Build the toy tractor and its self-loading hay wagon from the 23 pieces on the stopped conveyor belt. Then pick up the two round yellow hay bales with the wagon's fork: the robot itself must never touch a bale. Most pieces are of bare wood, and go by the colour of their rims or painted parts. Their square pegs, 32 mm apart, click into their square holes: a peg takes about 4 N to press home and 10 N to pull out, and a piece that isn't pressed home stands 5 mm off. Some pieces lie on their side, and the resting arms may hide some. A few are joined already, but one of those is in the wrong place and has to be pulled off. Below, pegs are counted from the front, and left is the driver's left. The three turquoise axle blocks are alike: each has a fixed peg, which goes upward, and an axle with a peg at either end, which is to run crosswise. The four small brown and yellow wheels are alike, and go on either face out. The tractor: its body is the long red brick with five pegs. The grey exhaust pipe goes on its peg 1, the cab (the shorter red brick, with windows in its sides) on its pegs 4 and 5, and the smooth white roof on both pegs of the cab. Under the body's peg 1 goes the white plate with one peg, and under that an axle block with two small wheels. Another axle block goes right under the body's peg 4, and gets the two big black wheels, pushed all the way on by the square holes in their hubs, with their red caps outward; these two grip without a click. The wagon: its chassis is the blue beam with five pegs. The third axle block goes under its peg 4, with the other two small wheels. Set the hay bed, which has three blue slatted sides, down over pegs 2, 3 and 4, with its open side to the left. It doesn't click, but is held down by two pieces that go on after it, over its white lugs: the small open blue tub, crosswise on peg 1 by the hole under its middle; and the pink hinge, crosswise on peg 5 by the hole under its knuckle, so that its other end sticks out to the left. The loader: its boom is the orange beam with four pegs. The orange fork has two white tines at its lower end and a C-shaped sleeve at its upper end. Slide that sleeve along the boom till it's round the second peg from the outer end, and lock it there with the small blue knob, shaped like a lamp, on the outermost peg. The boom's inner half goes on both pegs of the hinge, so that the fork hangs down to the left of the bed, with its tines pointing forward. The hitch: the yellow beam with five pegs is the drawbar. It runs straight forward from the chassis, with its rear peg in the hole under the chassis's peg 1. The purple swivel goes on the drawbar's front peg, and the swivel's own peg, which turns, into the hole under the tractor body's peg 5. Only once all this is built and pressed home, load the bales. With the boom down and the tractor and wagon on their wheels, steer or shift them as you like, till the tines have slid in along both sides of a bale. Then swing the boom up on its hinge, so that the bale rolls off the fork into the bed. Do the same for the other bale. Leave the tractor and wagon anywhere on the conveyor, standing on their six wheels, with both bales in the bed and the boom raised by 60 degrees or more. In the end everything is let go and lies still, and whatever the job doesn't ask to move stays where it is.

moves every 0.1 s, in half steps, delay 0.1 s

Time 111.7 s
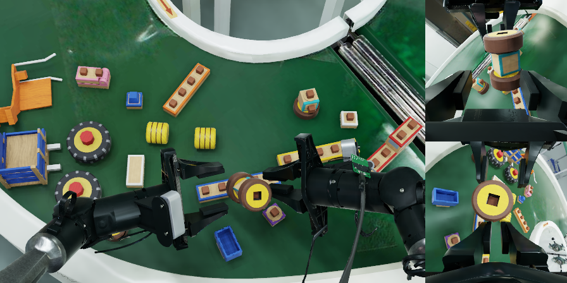C563 R524711337425559532479435573014 L510707334593520532489434574056

R489482504498504511490 L498490498
R492488500497502507490
R496494499
R496496499 L498504500
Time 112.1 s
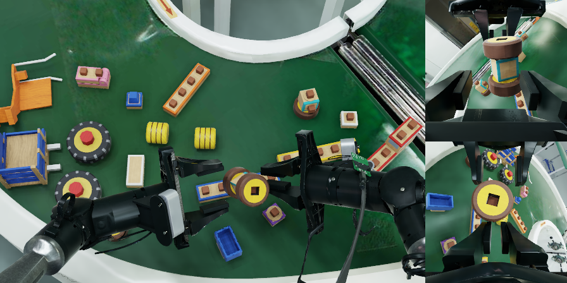C563 R523709338424556533484434574014 L510705334593518533486434574056

R498496498
R498496498
hold
hold
